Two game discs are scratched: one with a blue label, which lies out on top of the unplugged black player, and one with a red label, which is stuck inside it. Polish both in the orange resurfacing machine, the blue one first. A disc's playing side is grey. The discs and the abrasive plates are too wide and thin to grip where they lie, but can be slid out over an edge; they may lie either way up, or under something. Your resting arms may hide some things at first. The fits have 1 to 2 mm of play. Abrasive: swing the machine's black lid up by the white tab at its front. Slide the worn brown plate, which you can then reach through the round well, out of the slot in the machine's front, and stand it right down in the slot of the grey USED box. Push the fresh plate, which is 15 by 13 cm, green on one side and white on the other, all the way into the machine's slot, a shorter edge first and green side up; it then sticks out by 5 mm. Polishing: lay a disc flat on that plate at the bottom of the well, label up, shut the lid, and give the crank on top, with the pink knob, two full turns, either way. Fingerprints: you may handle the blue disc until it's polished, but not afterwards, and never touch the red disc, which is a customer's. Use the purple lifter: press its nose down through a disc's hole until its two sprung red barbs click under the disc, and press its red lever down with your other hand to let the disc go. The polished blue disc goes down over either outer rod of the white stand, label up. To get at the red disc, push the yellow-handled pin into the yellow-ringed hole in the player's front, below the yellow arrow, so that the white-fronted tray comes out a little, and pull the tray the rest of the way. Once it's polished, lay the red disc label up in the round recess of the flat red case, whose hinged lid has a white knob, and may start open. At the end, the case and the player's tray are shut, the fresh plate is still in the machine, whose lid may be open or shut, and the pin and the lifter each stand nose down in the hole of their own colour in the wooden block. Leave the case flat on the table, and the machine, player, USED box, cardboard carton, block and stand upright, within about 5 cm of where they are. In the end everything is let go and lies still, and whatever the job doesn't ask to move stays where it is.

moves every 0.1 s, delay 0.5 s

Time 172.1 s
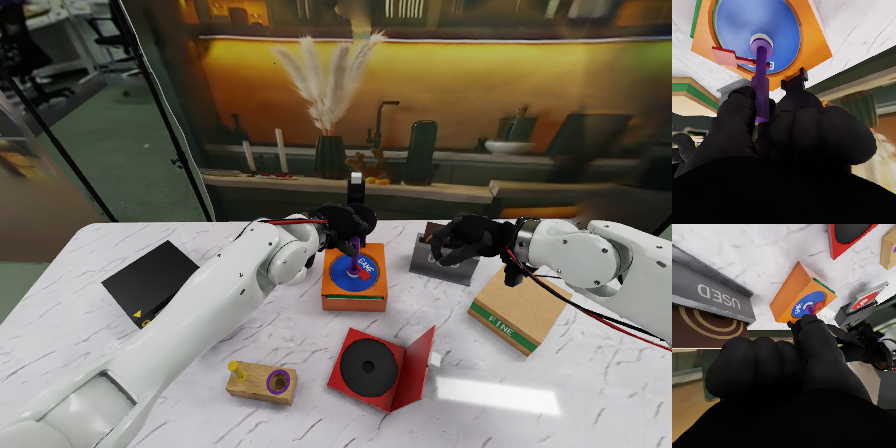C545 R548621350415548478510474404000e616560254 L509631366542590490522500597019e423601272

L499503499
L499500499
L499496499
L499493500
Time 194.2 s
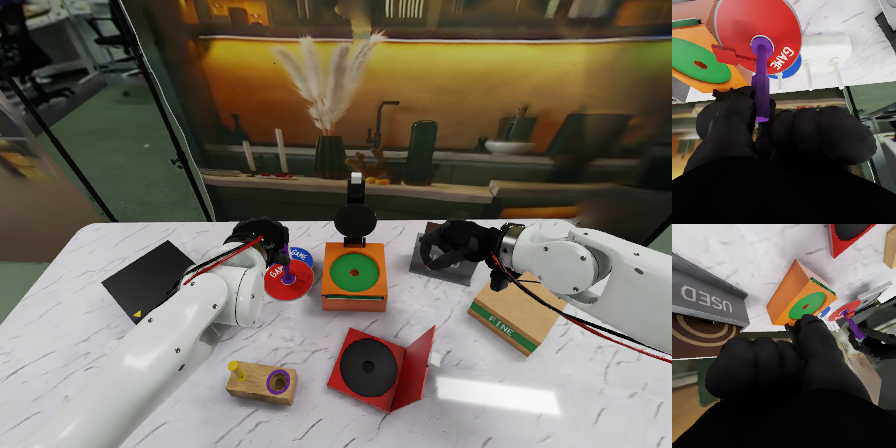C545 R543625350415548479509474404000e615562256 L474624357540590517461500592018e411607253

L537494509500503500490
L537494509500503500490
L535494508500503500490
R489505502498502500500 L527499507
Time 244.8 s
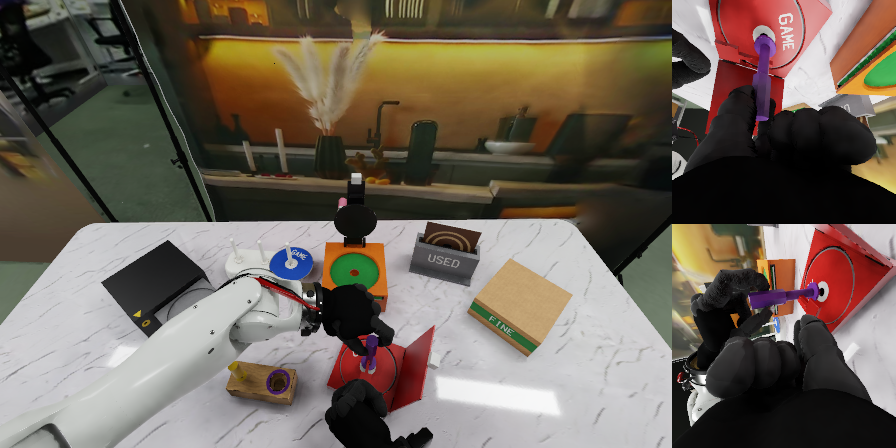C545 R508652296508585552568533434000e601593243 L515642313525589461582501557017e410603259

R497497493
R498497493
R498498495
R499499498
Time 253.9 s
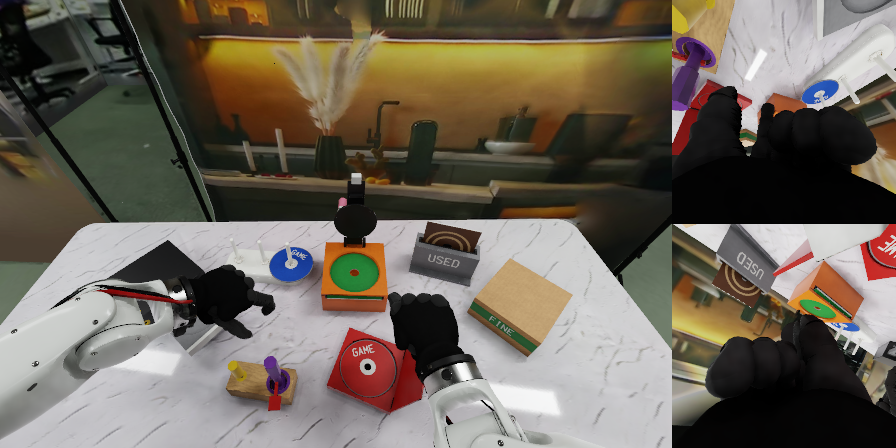C545 R529628323455577546484544412000e611582234 L455636325519597483540508591034e377580237

R515508481499499503500 L499503503502494505487
R514513474499498504500e504481486 L493508504503492508487
R515518472498497502500e504482488 L496509501502493508500
R514520472497497501500 L496515499502493507500
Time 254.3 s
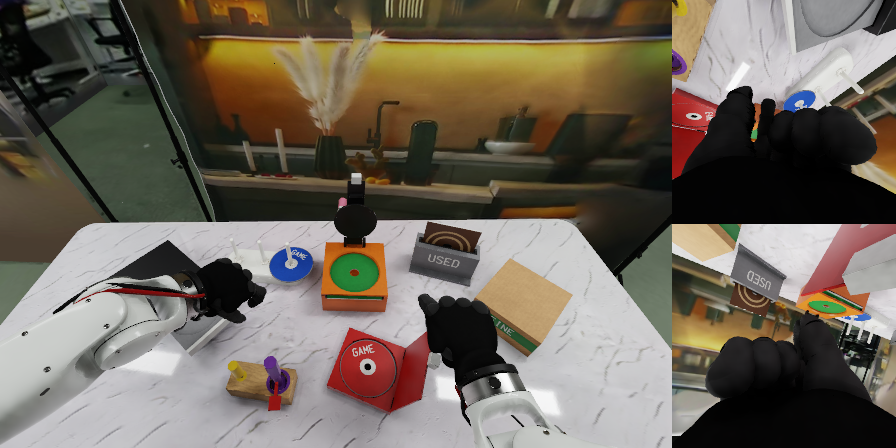C545 R541626318446569548472539412000e615573225 L451637331506599490524508597015e378583238

R512520470498496500500 L496521497502492507500
R512521468498495500500 L494526493501492508500
R509516478498497500500 L498519494500495505500
R505508491 L497524492500495504500
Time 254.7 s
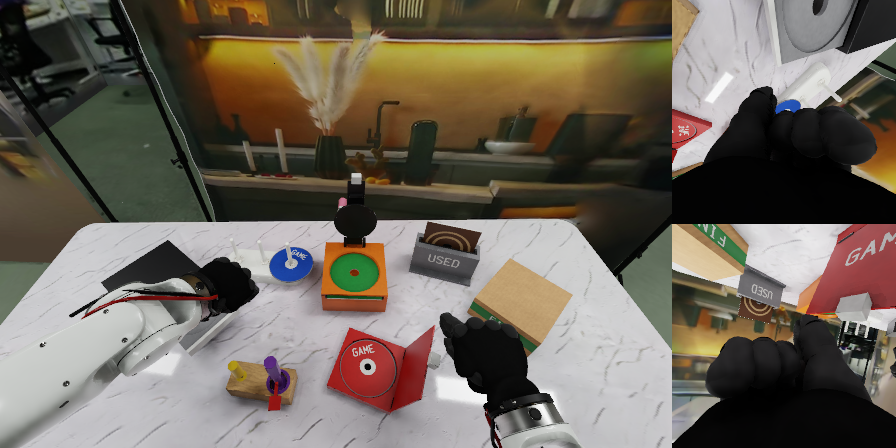C545 R546630310440566546473537411000e617564222 L448639332496600494513507599000e381587239

L493530492502492507500
L493539487501491508500
Re499501494 L498526490500495504500
Re499501494 L492520497499497503500
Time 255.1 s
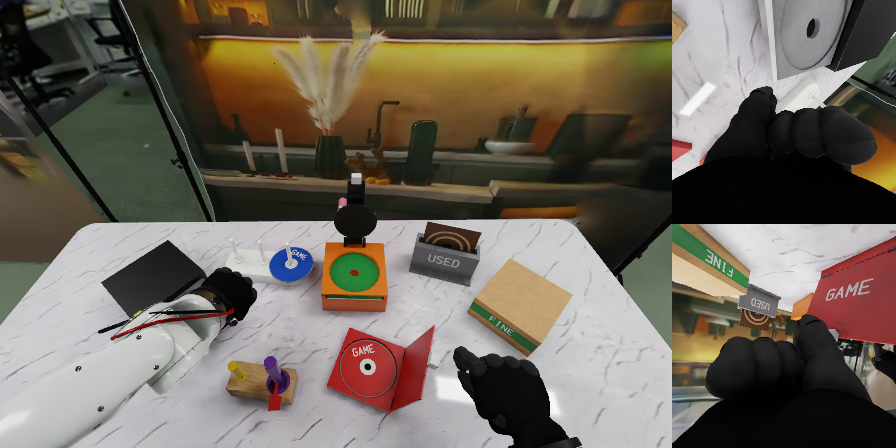C545 R550637299438567541477534409000e618560220 L446646331486599496502504600000e385592239

L483517507501496504500
L477513514500497503500
L474504520
L479498517
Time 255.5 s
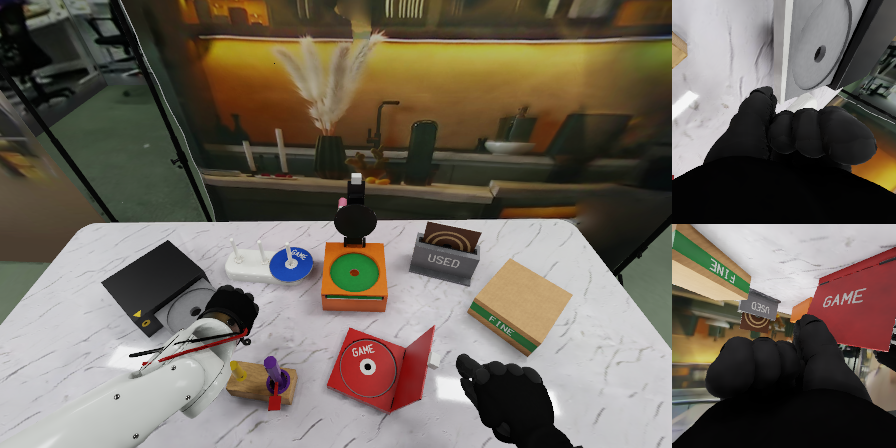C545 R550637299437567541478535409000e618559220 L443658328478597497492501600000e389596238

L477498517
L475500520
L476499518
L475499518
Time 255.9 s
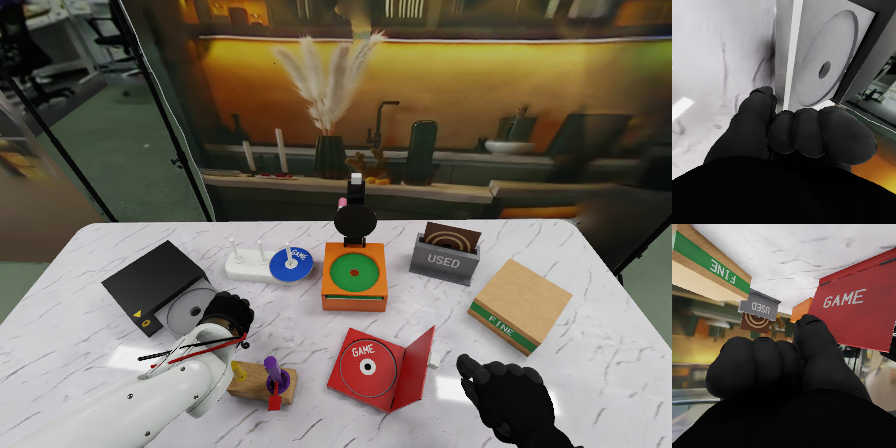C545 R550637299438567541477534409000e618559219 L435662333475597497489501599000e389596238

Re498502493 L474500521
Re498502493 L475498518
L476498518
L475500520
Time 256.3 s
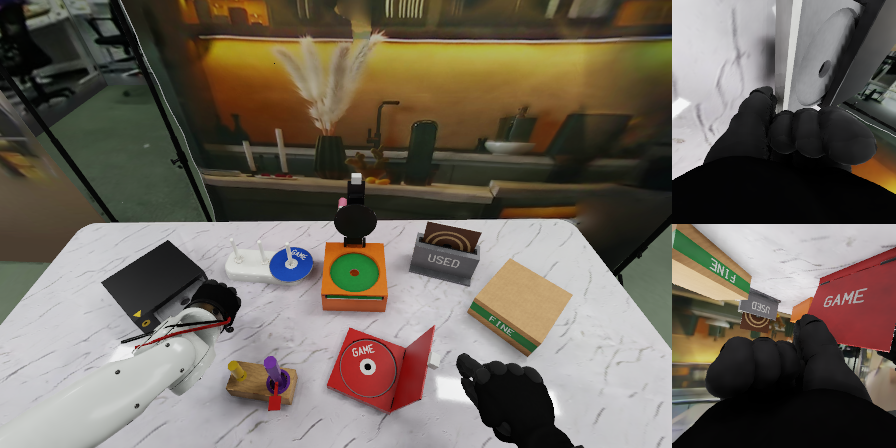C545 R550637299438567541477534409000e618560219 L426662340474597497488500599000e388594240

L475499519
L480499515
L486499510
L488499508
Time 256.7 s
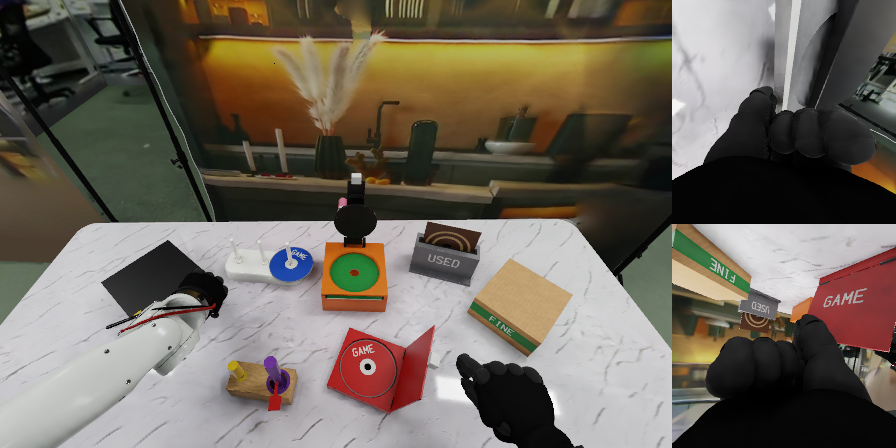C545 R551637299438567541477534409000e618560217 L418662347475597497489500599000e387593243

L493499505
L496499502
L502495497
L507492493
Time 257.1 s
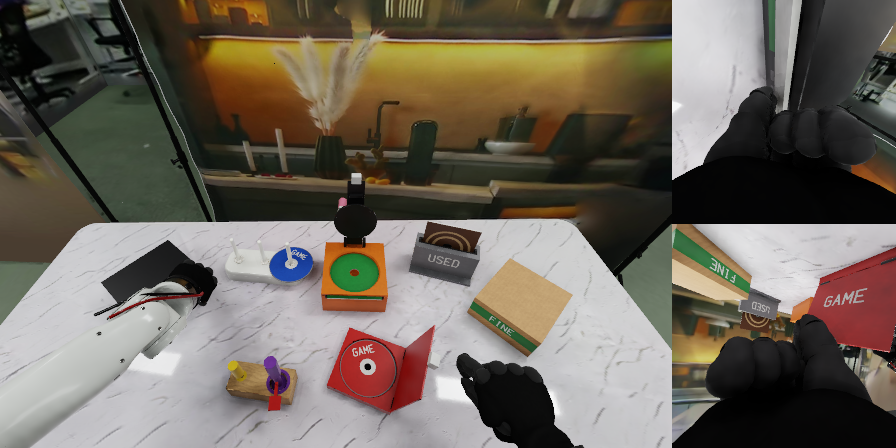C545 R551637299438567541477534409000e618560217 L411662353474597497488500599000e387592245

Re498501494 L510492492
Re498502493 L506496495
L504496496
L504496496
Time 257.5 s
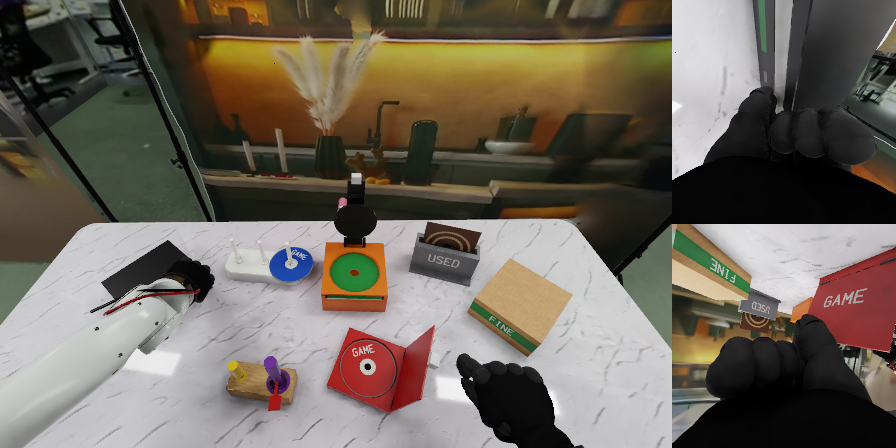C545 R550637299438567541477534409000e618560217 L410661353474597497488500599000e386592245

L505496496
L505496495
L505496495
L505496496
